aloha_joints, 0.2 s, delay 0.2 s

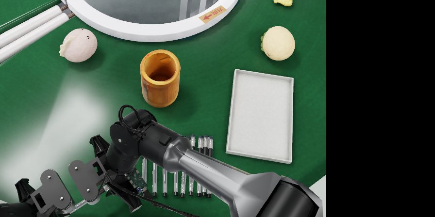R joints 51 117 -93 22 63 -79, 213 92 90, -17 30 -94, -84 -54 -2, 25. L joints -25 59 -23 -19 40 44, 158 183 77, 25 -33 -91, 82 58 1, 5. Camera 7 -9 850, 45 -1 -89, 0 -100 2
[-0.433, 1.036, -0.403, -0.339, 0.690, 0.774, 0.06, 0.885, 2.047, -1.618, 0.380, 1.100, -1.384, 0.30]

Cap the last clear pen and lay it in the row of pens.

[-0.553, 1.146, -0.513, -0.154, 0.730, 0.314, 0.00, 0.707, 1.947, -1.435, 0.326, 1.119, -1.206, 0.31]
